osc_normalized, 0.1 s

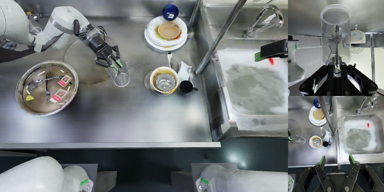R 343 -362 379, 47 1 -89, -2 -100 -2, 88. L 493 121 137, -66 -67 -34, 70 -71 6, 19. Camera 74 3 699, 43 -1 -90, -1 -100 0

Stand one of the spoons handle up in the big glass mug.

[0.000, 0.000, 0.000, 0.000, 0.000, 0.000, -1.00, 0.000, 0.000, 0.000, 0.000, 0.000, 0.000, 1.00]
